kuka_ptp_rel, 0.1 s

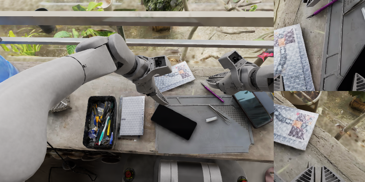R joints -8 -35 -69 -78 61 -59 7, 658 -77 43, 36 34 -87, 67 -74 0, 9. L joints -39 23 153 -72 -84 5 -39, 602 106 79, 9 -41 -91, -98 -19 -2, 106. Camera 291 119 834, 37 10 -93, 7 -99 -8

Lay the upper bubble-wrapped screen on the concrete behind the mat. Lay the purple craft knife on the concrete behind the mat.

R: PTP_REL {A1 -0.69, A2 -2.26, A3 -0.18, A4 -3.09, A5 -0.07, A6 0.47, A7 0.38}
R: GRIP(19.9)
L: PTP_REL {A1 -0.70, A2 -0.19, A3 0.38, A4 -1.04, A5 1.24, A6 -0.79, A7 -0.42}
L: GRIP(108.4)
